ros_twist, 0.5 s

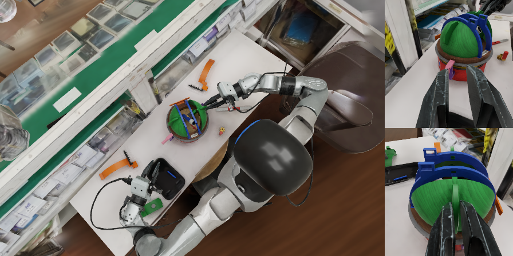R 248 -64 144, 31 90 -31, 94 -33 0, 6. L 214 201 157, 44 -88 -16, -89 -45 1, 14. Camera 82 155 919, 18 -16 -97, -67 -74 0

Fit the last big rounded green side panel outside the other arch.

right_twist: {linear: {x: 0.004, y: -0.004, z: 0.000}, angular: {x: 0.00, y: 0.00, z: 0.00}}
right_gripper: {position: 0.000}
left_twist: {linear: {x: 0.000, y: 0.000, z: 0.000}, angular: {x: 0.00, y: 0.00, z: 0.00}}
left_gripper: {position: 0.014}
